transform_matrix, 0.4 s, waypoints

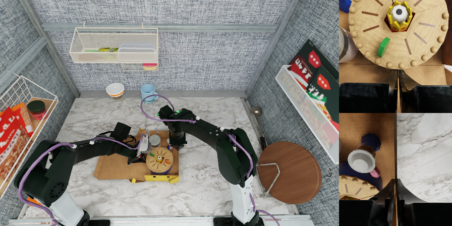R 328 -76 74, 25 -10 -96, -4 -100 9, 4. L 275 85 40, -3 -79 -62, -100 2 3, 0. Camera -76 -17 806, 65 -2 -76, -2 -100 1
right matrix: 0.968 -0.038 0.249 0.328 -0.015 -0.995 -0.095 -0.076 0.251 0.089 -0.964 0.074; gripper: 0.004
left matrix: 0.011 -1.000 -0.028 0.275 -0.617 0.016 -0.787 0.085 0.787 0.026 -0.617 0.040; gripper: 0.000

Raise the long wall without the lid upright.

right matrix: 0.966 -0.050 0.253 0.328 -0.032 -0.997 -0.075 -0.073 0.256 0.064 -0.965 0.070; gripper: 0.000
left matrix: -0.019 -0.999 -0.028 0.277 -0.589 0.034 -0.807 0.071 0.808 0.001 -0.589 0.049
